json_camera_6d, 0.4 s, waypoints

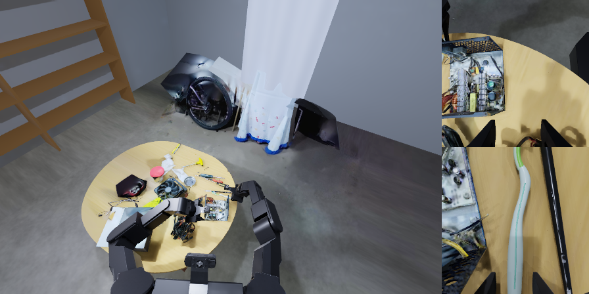R 76 325 1333, -41 49 77, 24 -76 61, 27. L -91 350 1049, 53 49 69, -8 84 -53, 34. Camera 1214, 2 -69 -73
{"right": {"position": [0.076, 0.325, 1.333], "rotation": [-0.880, -0.432, -0.197, 0.235, -0.757, 0.610], "gripper": 0.027}, "left": {"position": [-0.091, 0.350, 1.049], "rotation": [0.841, -0.230, -0.489, -0.079, 0.844, -0.531], "gripper": 0.034}}

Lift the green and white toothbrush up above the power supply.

{"right": {"position": [0.078, 0.334, 1.342], "rotation": [-0.880, -0.434, -0.193, 0.239, -0.756, 0.610], "gripper": 0.027}, "left": {"position": [-0.091, 0.350, 1.049], "rotation": [0.841, -0.229, -0.490, -0.080, 0.843, -0.531], "gripper": 0.033}}
